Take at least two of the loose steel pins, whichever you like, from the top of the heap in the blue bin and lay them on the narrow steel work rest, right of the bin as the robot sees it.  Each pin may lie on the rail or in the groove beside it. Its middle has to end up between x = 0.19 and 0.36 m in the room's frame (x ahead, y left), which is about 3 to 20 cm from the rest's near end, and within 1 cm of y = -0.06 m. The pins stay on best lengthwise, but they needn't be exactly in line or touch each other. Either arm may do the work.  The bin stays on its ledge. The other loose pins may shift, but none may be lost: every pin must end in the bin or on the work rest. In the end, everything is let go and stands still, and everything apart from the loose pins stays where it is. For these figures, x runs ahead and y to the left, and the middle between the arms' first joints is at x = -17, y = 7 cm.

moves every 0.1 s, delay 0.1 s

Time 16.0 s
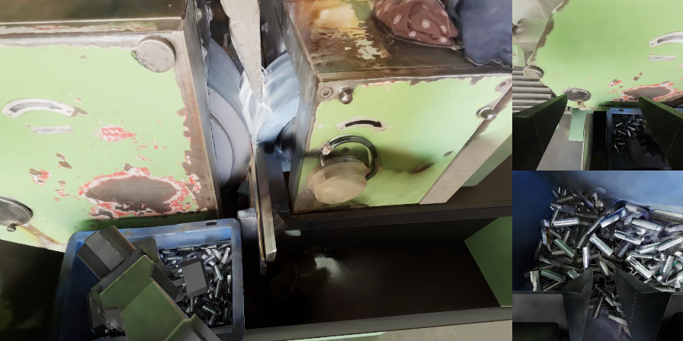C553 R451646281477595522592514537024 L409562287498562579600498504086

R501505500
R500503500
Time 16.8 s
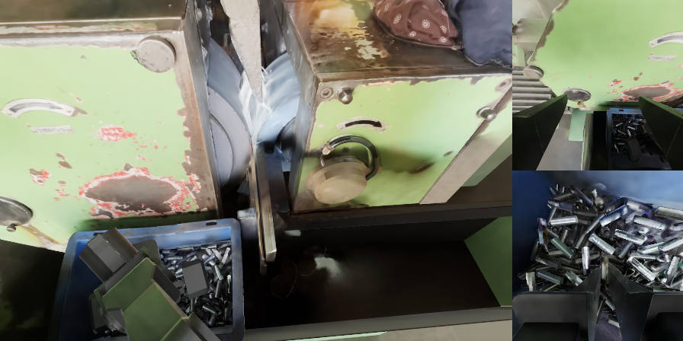C553 R451648281477595522592514537007 L409562287498562579600498504086

R500501499500500499492
R500497500
R501495500
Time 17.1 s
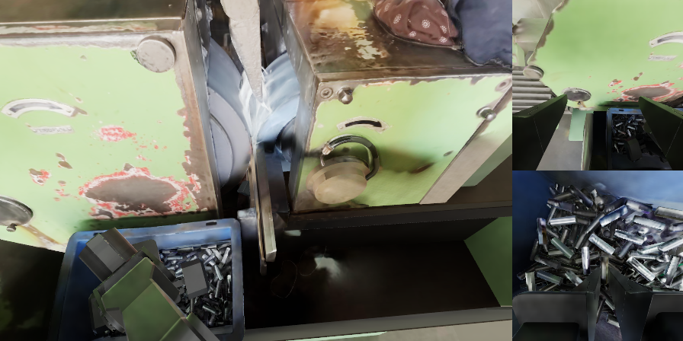C553 R451648281477595523592513537007 L409562287498562579600498504086

R500491500
R499488500
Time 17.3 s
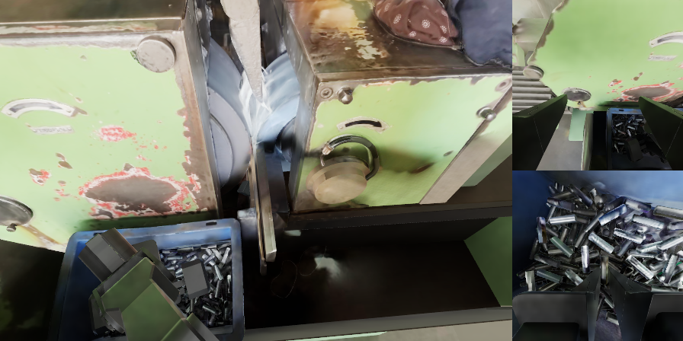C553 R451647280478595522592513537007 L409562287498562579600498504086

R499491500
R499496501
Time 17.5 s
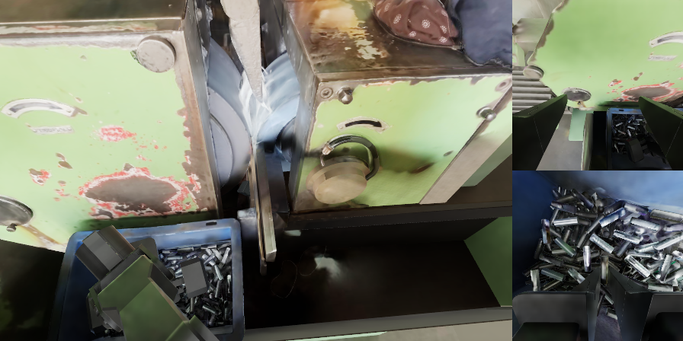C553 R451645280478595522592513537007 L409562287498562579600498504086

R500498501
hold
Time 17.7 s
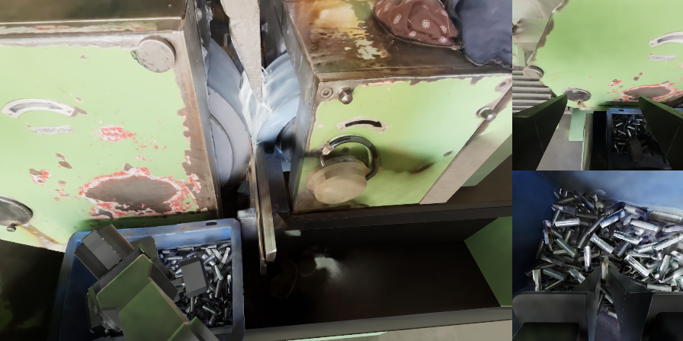C553 R451645281477595522592513537007 L409562287498562579600498504086

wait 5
R501496501
R504484505501502499492
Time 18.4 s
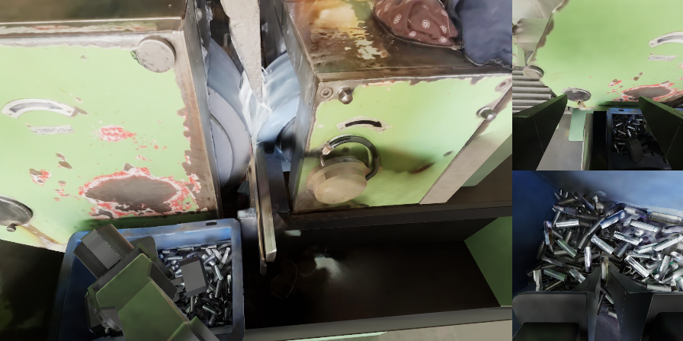C553 R451644281477595522592513537007 L409562287498562579600498504086

R511470509502504496492
R517458510503506494492
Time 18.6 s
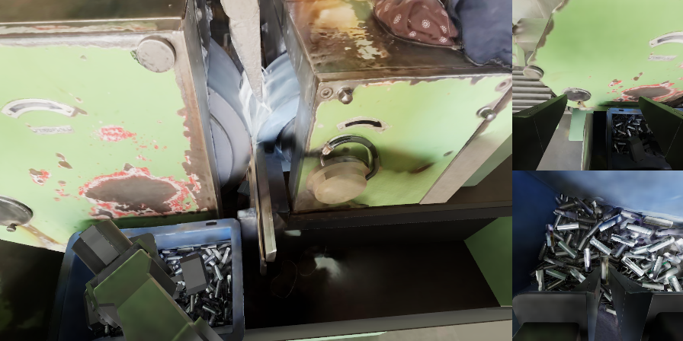C553 R452641282479595523593512536007 L409562287498562579600498504086

R522449511503507493492
R526444509503507492492
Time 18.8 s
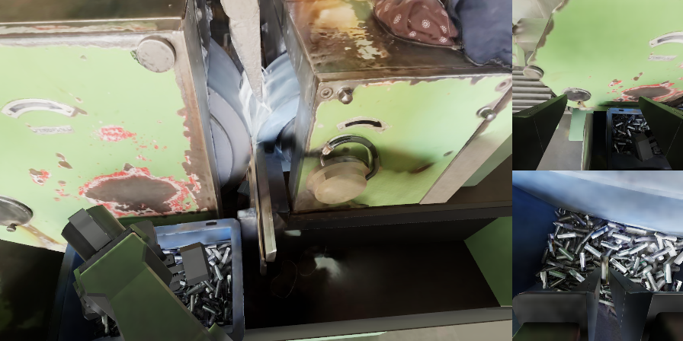C553 R455631284484595526594507533007 L409562287498562579600498504086

R529444505504507492492
R529450501504506493492
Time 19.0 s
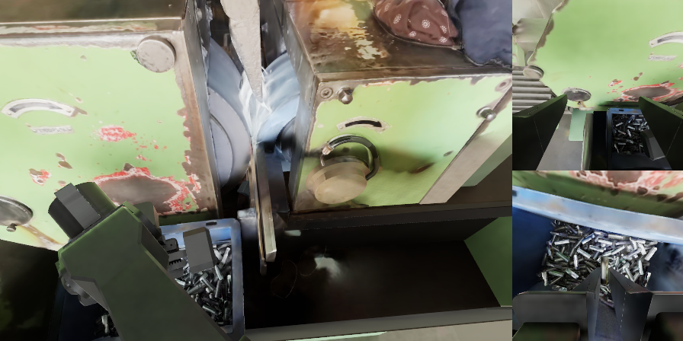C553 R460620286491595529596501529007 L409562287498562579600498504086

R524461499502505495492
R516476499501503497492
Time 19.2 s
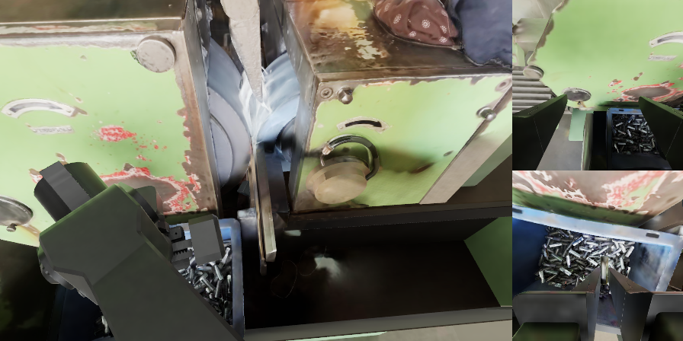C553 R465610286496595532597495525007 L409562287498562579600498504086

R507490500
R502499500
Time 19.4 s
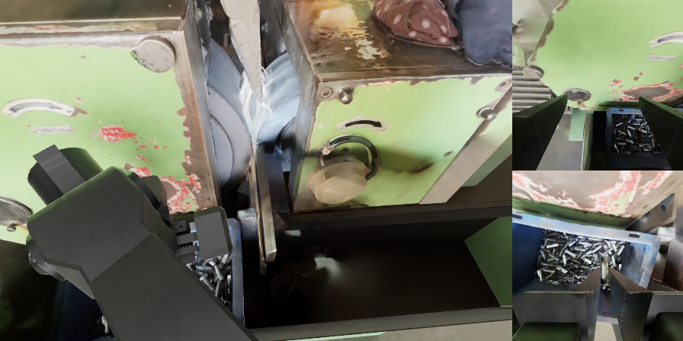C553 R468606287498594533597494523007 L409562287498562579600498504086

hold
hold
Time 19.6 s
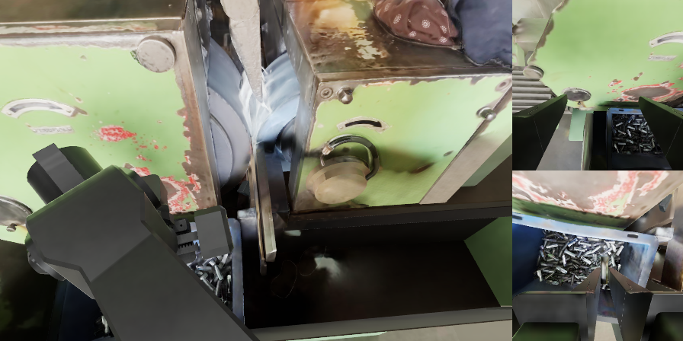C553 R468605287498594533597494523007 L409562287498562579600498504086

hold
R522496508502503496492
R570487522506509489492
R609479527508514484492
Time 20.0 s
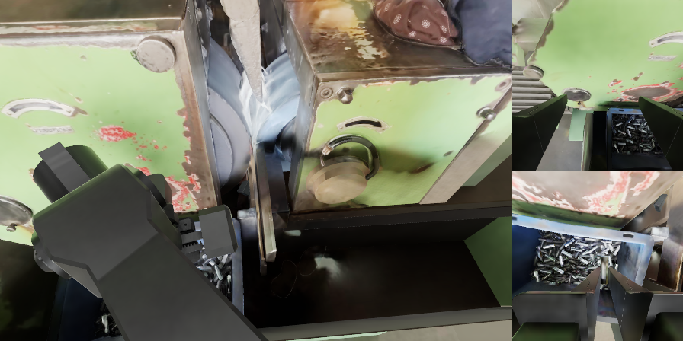C553 R474604288502594535597490520007 L409562287498562579600498504086

R597482517506513485492
R546491505503506492492
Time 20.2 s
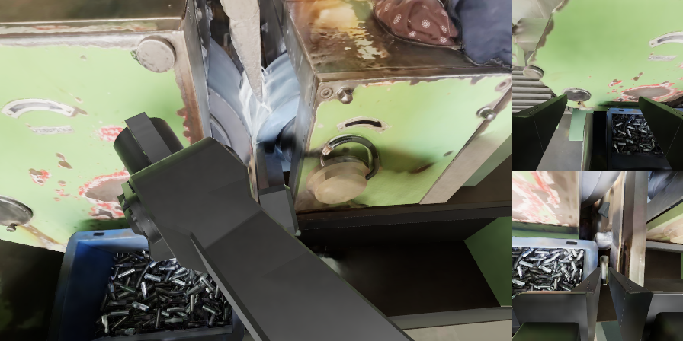C553 R496600294517591539597478510007 L409562287498562579600498504086

R509498500
hold
